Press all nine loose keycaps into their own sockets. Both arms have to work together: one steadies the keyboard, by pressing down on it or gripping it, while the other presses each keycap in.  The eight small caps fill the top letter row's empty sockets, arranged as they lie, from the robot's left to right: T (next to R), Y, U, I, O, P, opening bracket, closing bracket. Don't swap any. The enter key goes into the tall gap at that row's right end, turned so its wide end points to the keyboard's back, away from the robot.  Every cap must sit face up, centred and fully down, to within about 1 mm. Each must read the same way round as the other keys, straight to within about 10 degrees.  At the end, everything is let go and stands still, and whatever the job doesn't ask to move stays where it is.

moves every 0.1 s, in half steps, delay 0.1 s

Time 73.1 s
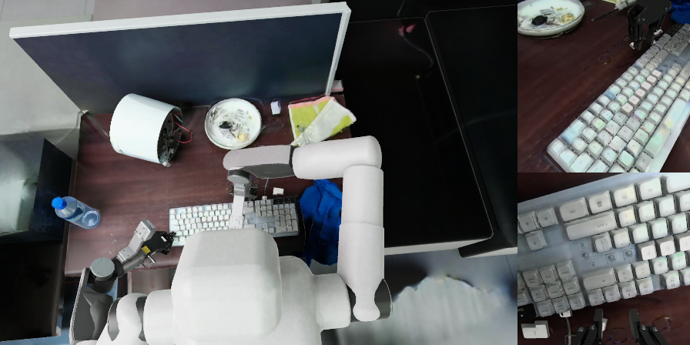C570 R477789337500600499402500519028e547684327 L420792308553565554571500430000e393722196

R514496522502508499500
R511500515502508499500
R511504515500510500500
R511504517500510500500
R510506513500508500500
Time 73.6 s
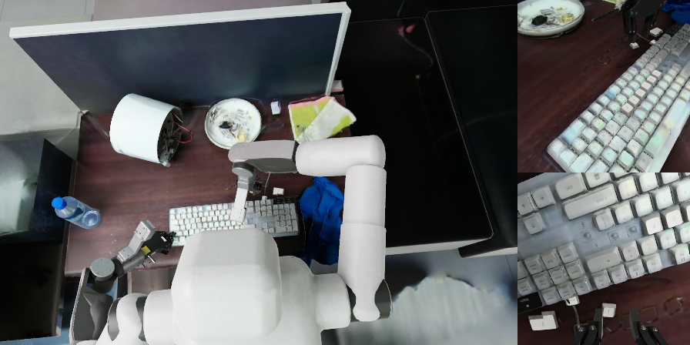C570 R480790343500600500404500527028e548683327 L420792308553565554571500430000e393722196

R509506511498508501500
R509504511498508501500
R509504511500508500500
R507502506
R505502502
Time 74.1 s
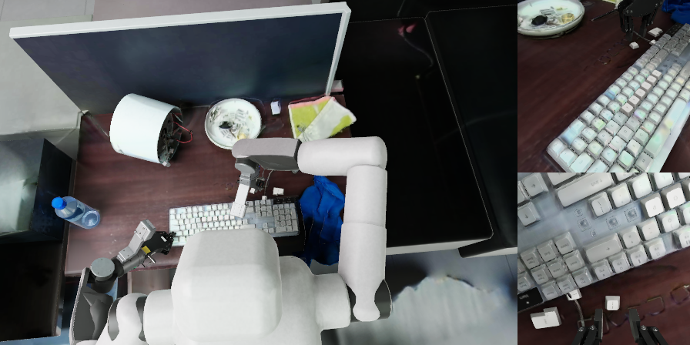C570 R482791346500600500406500533028e549683327 L420792308553565554571500430000e393722196

Re497490499
Re496490500
R499496503
R498496501
hold
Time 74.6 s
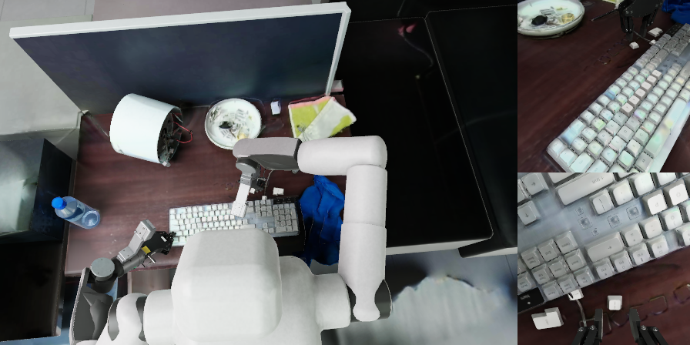C570 R483791346500600500406500534028e548683327 L420792308553565554571500430000e393722196

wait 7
R500516500
R500534500
R501538497
R501530497
R500518500
R500510500
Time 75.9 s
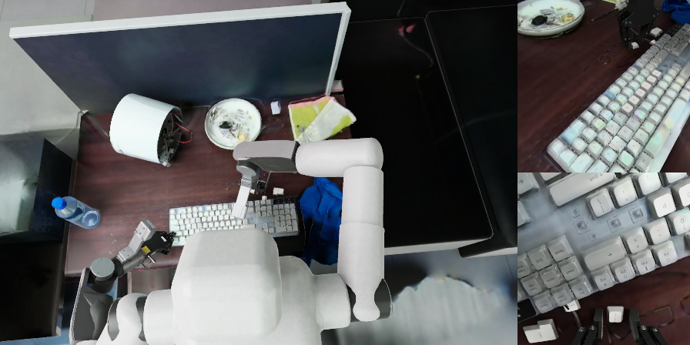C570 R483797346500600500406500534028e547686327 L420792308553565554571500430000e393722196

R498504501500502500482
R499504503500502500482
R500502500500500500488
R500502500
R500482500
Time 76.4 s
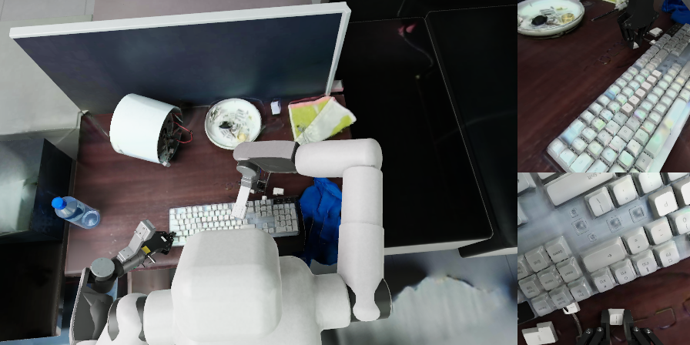C570 R483798346500600500406500534015e547686327 L420792308553565554571500430000e393722196

R498462501
R485454480501486502506
R473458457501472502500
R476470458500476500500
R472484455503478501500
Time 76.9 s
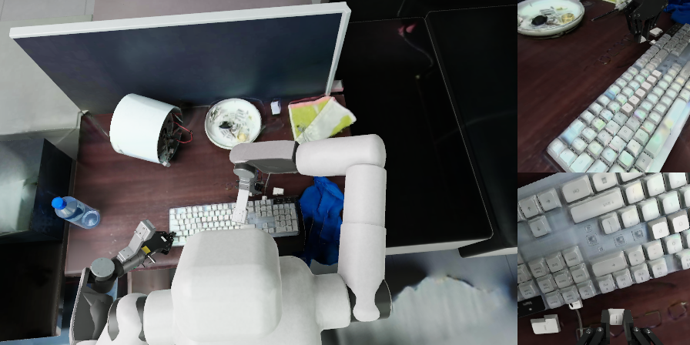C570 R481791341500600499403500525015e547682327 L420792308553565554571500430000e393722196

R469496448503476501500
R470500443500478500500
R475498456500482500500
R484498478500490500500
R488500481500490500500
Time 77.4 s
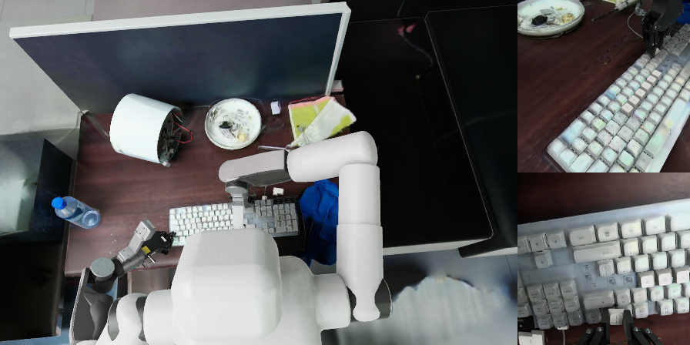C570 R474789329500600500400500507015e543680327 L420792308553565554571500430000e393722196

R487500479500488500500
R486500478500486500500
R489500483501488502500
R489500485501490502500
R489500485500492500500
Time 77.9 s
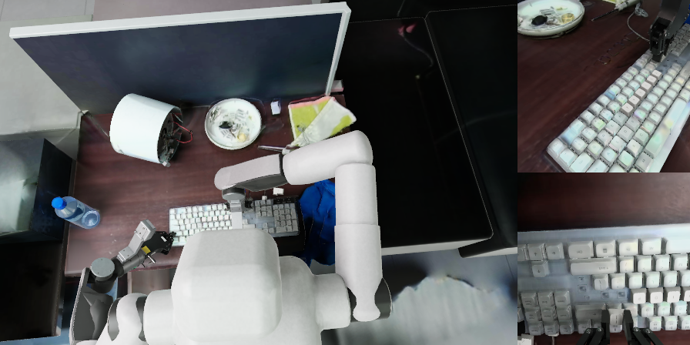C570 R472789325500600500400500497015e540680327 L420792308553565554571500430000e393722196

R489500485500492500500
R492500486500492500500e498510501
R493498490500494500500e501510502
R494500492
hold
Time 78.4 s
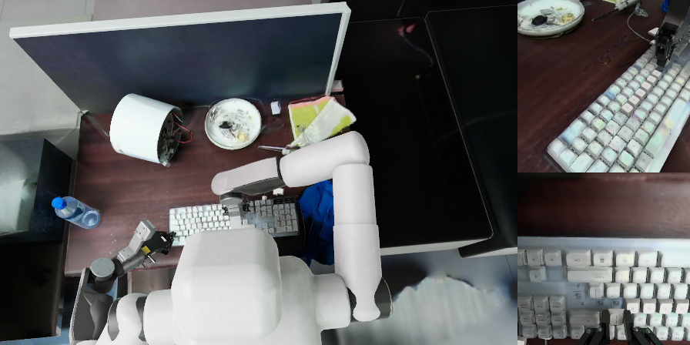C570 R471789322501600500400501492015e539680327 L420792308553565554571500430000e393722196

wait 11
R500506500
R501512502
R501512502
R503508501
R502506499
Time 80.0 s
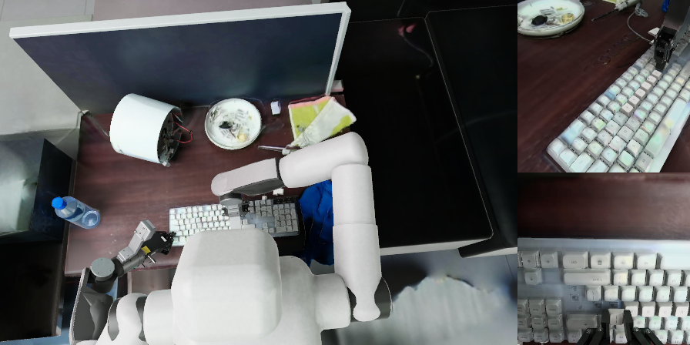C570 R470790322500600500400500491015e538682327 L420792308553565554571500430000e393722196

R502504499500500500514
R503504501500500500511
R503502501500500500507
R503502501
R503500501
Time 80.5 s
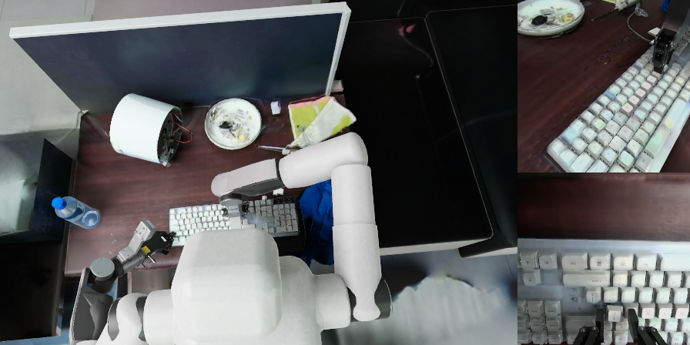C570 R470791321500600500400500491025e538682327 L420792308553565554571500430000e393722196

R503498501
R504496500500500500475 L499504498
R506496500500500500475e511506500 L498506496
R504502500500500500486e509508501 L498506496
R501508497 L498506496
R502510499 L498506496
